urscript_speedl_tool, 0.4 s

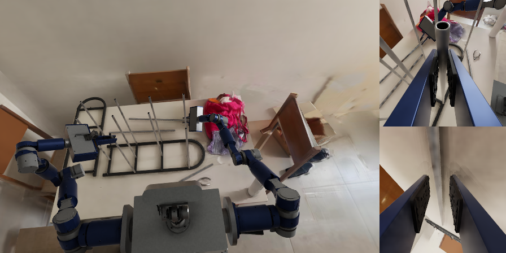R -64 1202 818, -55 71 44, -6 49 -87, 21. L -357 816 462, 72 57 40, 49 0 -87, 9. Camera 1228, -2 84 54, 100 3 0

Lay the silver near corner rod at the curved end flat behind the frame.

speedl(in_tool([-0.025, -0.025, -0.030, 0.01, -0.01, 0.01]), a=5) # right
rq_move(77) # right
speedl(in_tool([0.000, 0.000, 0.000, 0.00, 0.00, 0.00]), a=5) # left
rq_move(255) # left
